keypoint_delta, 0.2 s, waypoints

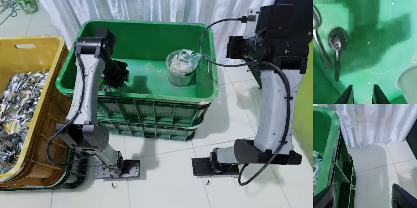R 273 419 459, 4 62 78, 100 0 -5, 59. L -143 562 412, 23 95 19, 36 -27 89, 21. Camera 941, -2 87 48, 100 2 0

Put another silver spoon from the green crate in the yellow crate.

R500500500495500500504500500 L522542502519505460506496454
